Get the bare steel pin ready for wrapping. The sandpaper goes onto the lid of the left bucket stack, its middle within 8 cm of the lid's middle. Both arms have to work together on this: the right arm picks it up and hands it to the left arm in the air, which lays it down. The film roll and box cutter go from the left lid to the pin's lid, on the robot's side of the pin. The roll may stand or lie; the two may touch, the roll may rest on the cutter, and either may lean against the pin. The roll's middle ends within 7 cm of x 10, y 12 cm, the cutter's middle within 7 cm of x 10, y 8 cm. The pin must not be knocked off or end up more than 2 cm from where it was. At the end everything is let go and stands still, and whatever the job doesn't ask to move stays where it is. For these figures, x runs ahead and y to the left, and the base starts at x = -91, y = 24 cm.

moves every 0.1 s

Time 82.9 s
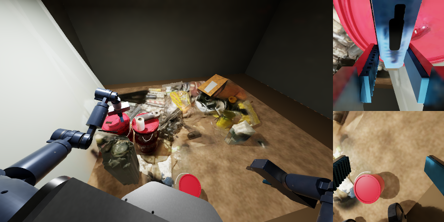C543 R607646293509590542571524434074e640619225 L402661417475587543412497454023e400615322 E518542

L529457496500518500490
L540461496500526500490
L546468495500527500490
L548472495500526500490
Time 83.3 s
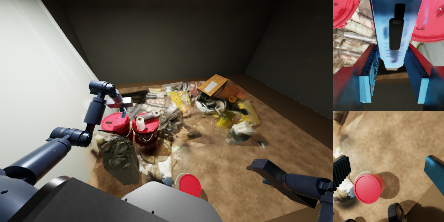C543 R607646293509590542571524434074e640619225 L419645415492587549401496489023e400613324 E518542

L553480493500526500490
L558487491500527499490
L561495490500527499490
L564500489500526500490e526500499
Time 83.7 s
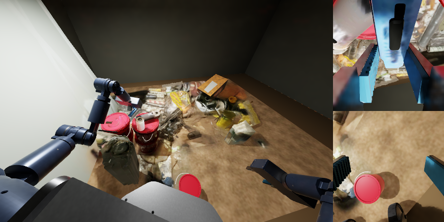C543 R607646293509590542571524434074e640619225 L441641412510587548404497526023e404612325 E518542

L566502488499526500490e529498499
L565502488499525500490
L560510489500523500490
L554518490500521500490
